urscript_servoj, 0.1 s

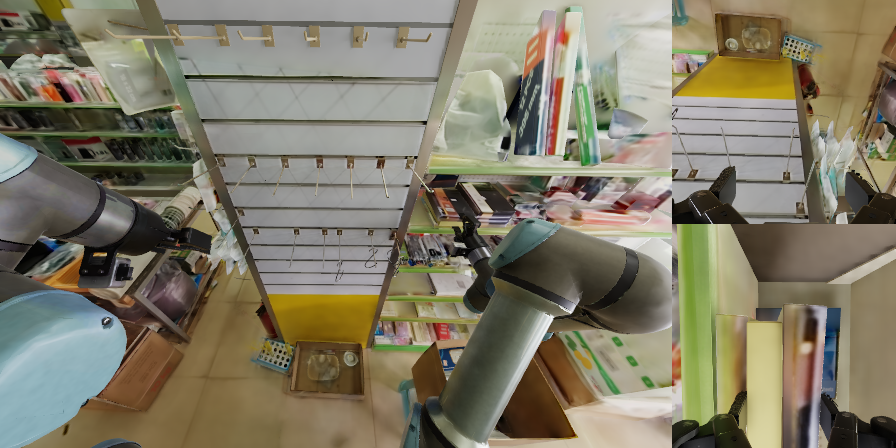R joints 53 -44 109 -245 -53 90, 724 -458 56, 100 -1 0, 0 -1 100, 59. L joints 73 -126 112 -104 -82 -16, 378 337 269, 48 1 -88, -2 100 0, 88. Camera 75 27 615, 74 0 -67, 0 -100 1
servoj([0.9215, -0.7595, 1.8946, -4.2723, -0.9285, 1.5791]) # right
rq_move(83) # right
servoj([1.2678, -2.1990, 1.9597, -1.8170, -1.4253, -0.2735]) # left
rq_move(0) # left

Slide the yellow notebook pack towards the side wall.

servoj([0.8922, -0.7885, 1.9635, -4.3182, -0.8946, 1.5787]) # right
rq_move(115) # right
